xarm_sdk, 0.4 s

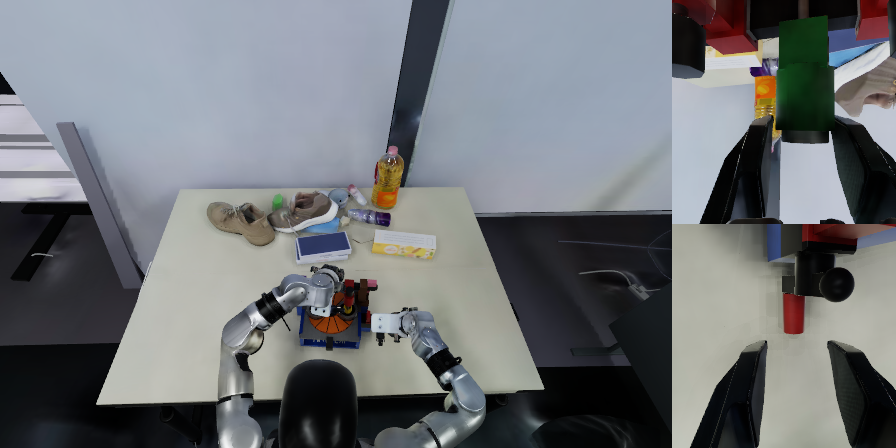R 355 -173 61, 34 27 -90, 93 4 36, 33. L 414 1 226, 74 -17 -65, 20 98 -2, 32. Camera -84 -17 987, 66 2 -75, 7 -100 3
right.set_servo_cartesian([354.8, -172.8, 60.5, 158.1, -13.9, 97.9])
right.set_gripper_position(333)
left.set_servo_cartesian([414.0, 1.4, 225.7, -178.3, 49.3, 169.5])
left.set_gripper_position(317)

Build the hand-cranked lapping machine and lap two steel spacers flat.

right.set_servo_cartesian([354.6, -172.9, 60.5, 158.2, -13.9, 97.9])
right.set_gripper_position(338)
left.set_servo_cartesian([412.7, -2.6, 221.8, -178.4, 50.3, 168.6])
left.set_gripper_position(4)
